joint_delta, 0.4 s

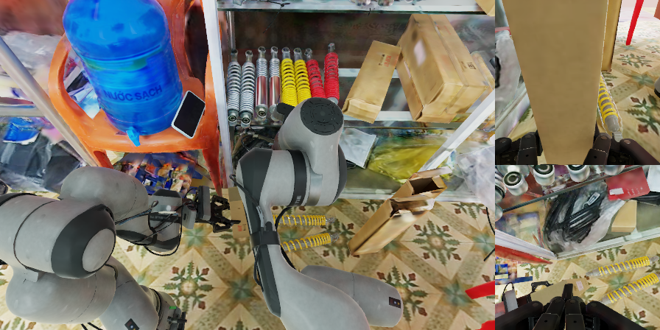R joints -15 -63 25 -140 28 102 18, 319 -126 505, 39 9 -92, -26 -94 -20, 0. L joints -44 -7 26 -165 -102 125 157, 308 1 174, 10 -90 -43, -99 -11 0, 53. Camera -119 -43 1143, 56 0 -83, -1 -100 -1

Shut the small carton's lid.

R447412436433531546569499 L530358493447610572267459
